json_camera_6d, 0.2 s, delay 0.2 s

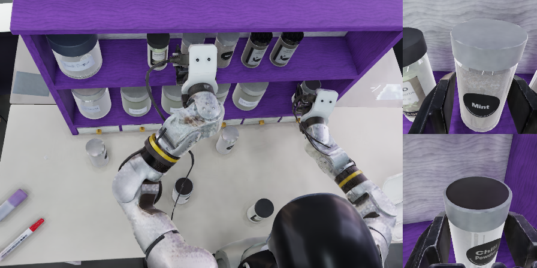R 278 -118 907, 3 -82 57, 99 10 9, 43. L -20 -172 693, -18 -84 52, 98 -10 19, 42. Camera 859, 13 -40 -91
{"right": {"position": [0.278, -0.118, 0.907], "rotation": [0.134, -0.562, -0.816, 0.991, 0.100, 0.094], "gripper": 0.043}, "left": {"position": [-0.020, -0.172, 0.693], "rotation": [0.107, -0.538, -0.836, 0.977, -0.099, 0.189], "gripper": 0.042}}

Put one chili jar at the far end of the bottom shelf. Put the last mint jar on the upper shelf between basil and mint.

{"right": {"position": [0.277, -0.123, 0.914], "rotation": [0.140, -0.554, -0.821, 0.990, 0.100, 0.101], "gripper": 0.000}, "left": {"position": [-0.020, -0.177, 0.700], "rotation": [0.104, -0.525, -0.845, 0.967, -0.145, 0.209], "gripper": 0.000}}
